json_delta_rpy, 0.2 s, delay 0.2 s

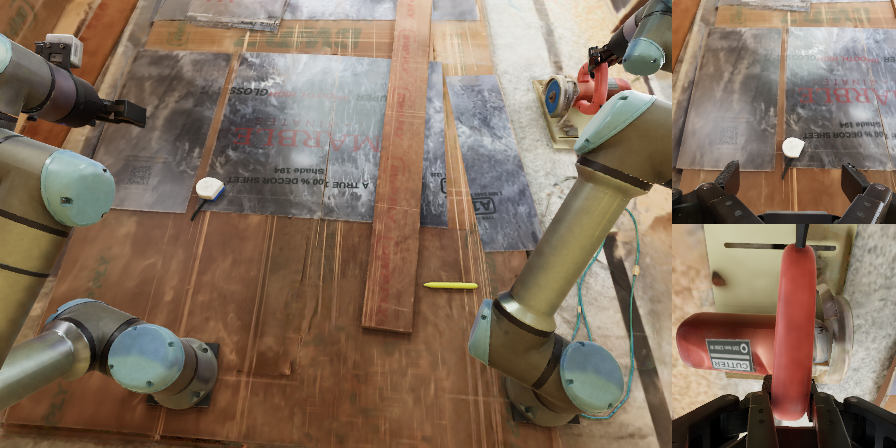R 845 -652 159, 36 -1 -93, -5 100 -3, 30. L 373 456 424, 48 -1 -88, -2 -100 -1, 88. Camera -120 36 992, 46 3 -88, 4 -100 -1

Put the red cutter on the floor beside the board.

{"right": {"position": {"x": 0.7, "y": -0.4, "z": -1.6}, "grip": 0.00}}
